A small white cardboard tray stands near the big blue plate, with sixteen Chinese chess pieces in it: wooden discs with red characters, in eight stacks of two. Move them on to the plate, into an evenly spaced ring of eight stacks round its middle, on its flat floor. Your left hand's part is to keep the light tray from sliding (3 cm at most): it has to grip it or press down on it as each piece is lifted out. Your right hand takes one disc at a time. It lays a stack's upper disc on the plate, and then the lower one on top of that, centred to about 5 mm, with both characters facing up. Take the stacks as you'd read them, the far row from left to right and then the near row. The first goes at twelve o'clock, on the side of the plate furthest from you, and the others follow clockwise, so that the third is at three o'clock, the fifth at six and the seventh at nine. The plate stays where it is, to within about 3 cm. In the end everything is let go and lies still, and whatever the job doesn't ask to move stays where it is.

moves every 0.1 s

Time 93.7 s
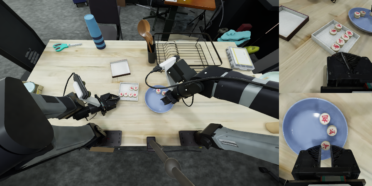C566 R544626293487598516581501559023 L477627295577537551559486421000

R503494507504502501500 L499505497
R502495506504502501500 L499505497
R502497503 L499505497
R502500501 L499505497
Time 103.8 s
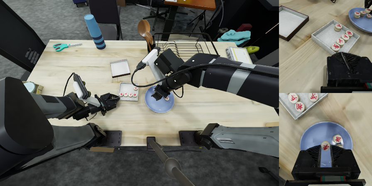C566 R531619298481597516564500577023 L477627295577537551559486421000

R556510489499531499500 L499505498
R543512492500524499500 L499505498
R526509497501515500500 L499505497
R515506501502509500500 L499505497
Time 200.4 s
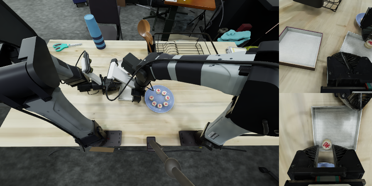C566 R498628299477597500507501600036 L478626320590530531536488407000

L499506496497500502500
L499506496497500502500
L499506496498500502500
L499506496498500502500
R501502500 L499506496497500502500
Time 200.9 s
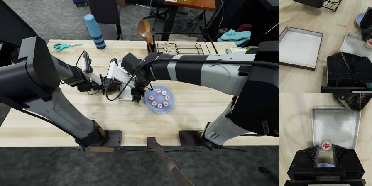C566 R498628299476597501506501600036 L478626320590530531536487407000

R502502500 L499506495497500502500
R502502499 L499506496497500502500
R503502499 L499506496497500502500
R503502499 L499506496497500502500
R503502500 L499506496497500502500
R503502499 L499506496497500502500
R503502499 L499506496497500502500
R503502499 L499506496497500502500
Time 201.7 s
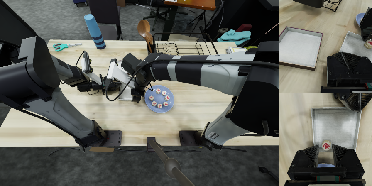C566 R498628299476597501507501600036 L478626320590530531536487407000

R502501500 L499506496498500502500
L499506496498500502500
L499506496497500502500
L499506495497500502500
R500499500500500500480 L499506496497500502500
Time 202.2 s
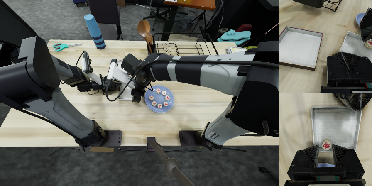C566 R498629299477597501507501600031 L478626320590530531536487407000

R500499500500500500480 L499506496497500502500
R500499500499500500490 L499506496497500502500
R500499500499500500494 L499506496497500502500
R499499501500500500494 L499506496497500502500
R500499500500500500494 L499506496497500502500
R498489502502500502504 L499506496497500502500
R496478503504500505500 L499506496498500502500
R495470504505500507500 L499506496498500502500
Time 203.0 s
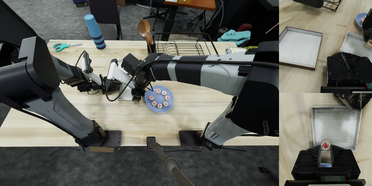C566 R498628299476597501507500600023 L478626320590530531536487407000

R494462506506500509500 L499506496497500502500
R500464506506493508500 L499506495497500502500
R508469505504487506500 L499506496497500502500
R520478504502473504500 L499506496497500502500
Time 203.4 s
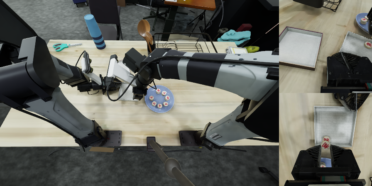C566 R500622299474597502500498600023 L478626320590530531536487407000

R530483506501462503500 L499506496497500502500
R535486507501451503500 L499506496497500502500
R535487508502443505500 L499506496497500502500
R532494508503442506500 L499506496497500502500
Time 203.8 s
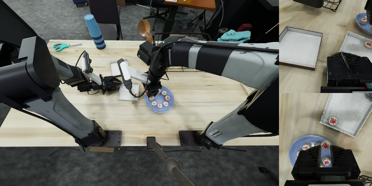C566 R516620300481597487461505592023 L478626320590530531536487407000

R531504508502442505500 L499506496497500502500
R525510506502451504500 L499506496498500502500
R519511507503460504500 L499506496498500502500
R510508507503474504500 L499506496497500502500
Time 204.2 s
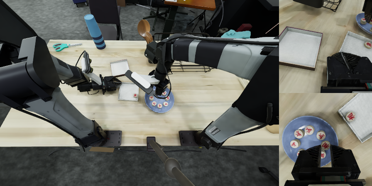C566 R524623300486597479427504568023 L478626320590530531536487407000

R507507504502484502500 L499506495497500502500
R505506503500492501500 L499506496497500502500
R504505502500496501500 L499506496497500502500
R504504502 L499506496497500502500
